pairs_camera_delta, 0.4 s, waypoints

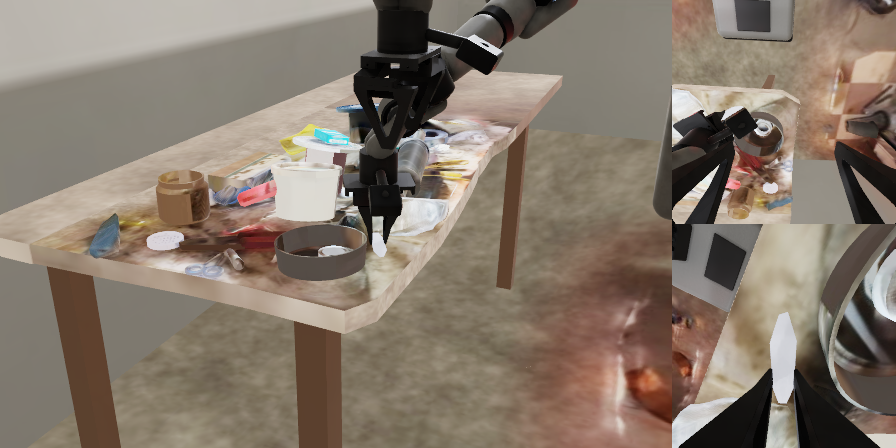R 64 19 1038, 1 93 38, -100 3 -4, 18. L 75 -111 797, 1 93 38, -39 35 -85, 89. Camera 434, -1 -92 -38

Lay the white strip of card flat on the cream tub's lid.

R: position x=-31 y=-111 z=-6 rotation rx=-2.9 ry=+0.1 rz=+0.6 grip=-4 | L: position x=+2 y=+1 z=+1 rotation rx=-0.1 ry=+0.0 rz=+0.0
